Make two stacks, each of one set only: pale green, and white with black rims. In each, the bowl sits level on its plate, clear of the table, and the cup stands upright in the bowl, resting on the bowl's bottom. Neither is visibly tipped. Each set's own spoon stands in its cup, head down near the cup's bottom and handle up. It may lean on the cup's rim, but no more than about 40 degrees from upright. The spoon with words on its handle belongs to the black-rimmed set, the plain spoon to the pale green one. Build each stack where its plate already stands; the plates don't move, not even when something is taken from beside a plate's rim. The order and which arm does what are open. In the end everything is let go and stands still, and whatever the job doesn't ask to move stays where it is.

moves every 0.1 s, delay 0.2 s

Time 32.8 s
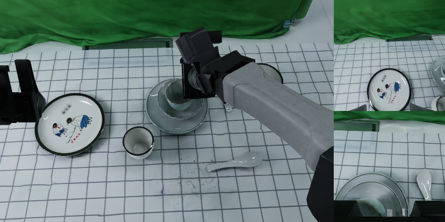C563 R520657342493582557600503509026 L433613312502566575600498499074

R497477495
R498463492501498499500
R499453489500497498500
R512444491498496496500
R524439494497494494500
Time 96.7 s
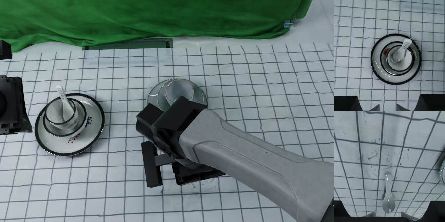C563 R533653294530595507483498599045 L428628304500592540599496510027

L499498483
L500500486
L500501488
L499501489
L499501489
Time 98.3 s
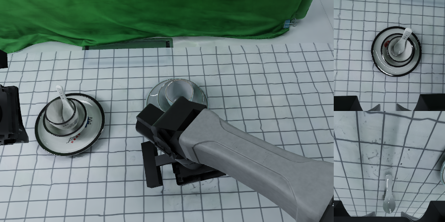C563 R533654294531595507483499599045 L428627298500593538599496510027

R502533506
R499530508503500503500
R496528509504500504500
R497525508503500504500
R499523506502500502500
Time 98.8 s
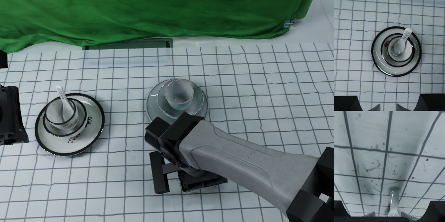C563 R537667292533594504484501599045 L428627298500593538599496510027

R498514506
R498507505502500502500
R498502505502500502494
R498500505502500502494
R498500505502500502487
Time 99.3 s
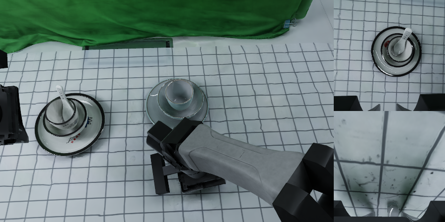C563 R537672293533594505484501599045 L428627298500593538599496510027

R498500505502500502495
R498500503501500502494
R498500503501500502506
hold
hold
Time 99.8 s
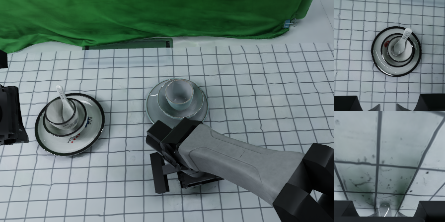C563 R537672294532594507483499599032 L428627298500593538599496510027

hold
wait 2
R499500501500500502470
R499500501500500502470
R498500504502500502483
R498500504502500502487
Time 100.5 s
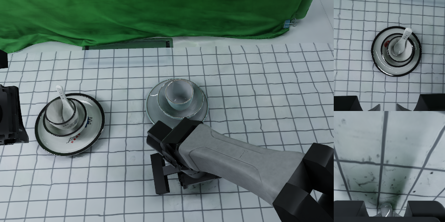C563 R537672293532594505483501599016 L428627298500593537599496510027

R498500504502500502487
R498500504502500502487
R498492504
R498483504
R498472505502501506490
R498460507503502510490
R497453510504503517490
R497452512505504521490
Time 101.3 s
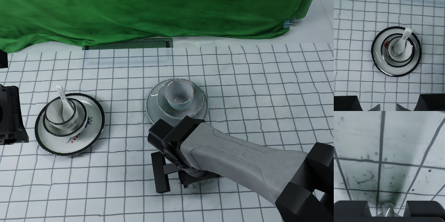C563 R537671294530595504484500599013 L428627298500593538599496510027

R499457512504504523490
R500463511502503523490
R498468512502503524490
R496469512502502525490
R495469513503502526490
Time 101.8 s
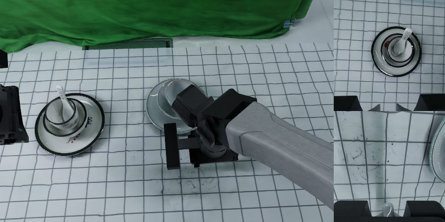C563 R539656300505600508494492600013 L428627298500593538599496510027

R495467513503502526490
R494467514504502526490
R494466514504502526490
R492464515505501527490
R491461515506501528490
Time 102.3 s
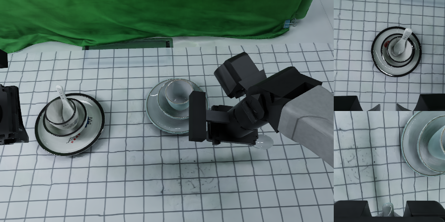C563 R541648306476596511505490599013 L428627298500593538599496510027

R491459516506502528490
R490457517507502528490
R490456517507502528490
R490456516507502528490
R491455516507502528490
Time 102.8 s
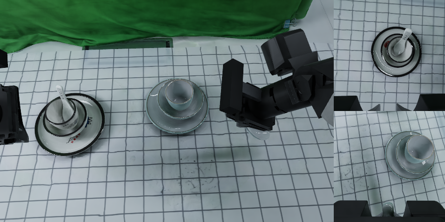C563 R542639312448584516516491598013 L428627298500593538599496510027

R491454516507502529490
R491453516507503529490
R491452515507503529490
R492451514507503529490
R492453513506502528490
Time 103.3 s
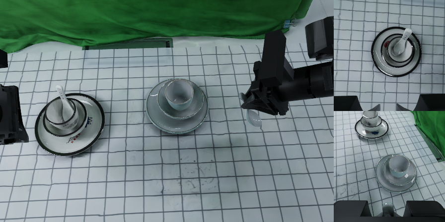C563 R543630320426563524526494596013 L428627298500593538599496510027

R493456511505502528490
R493459510504502528490
R493468504503501521490
R492473501503499513490
R491477498503498507490
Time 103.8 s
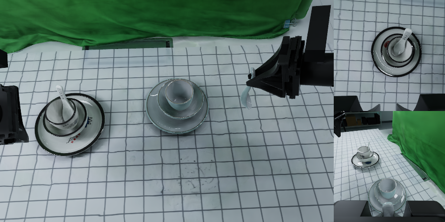C563 R544619327413536533535499594013 L428627298500593538599496510027

R492482495502498504490
R494485494501498503490
R494487494501499502490
R495488495
R497492497
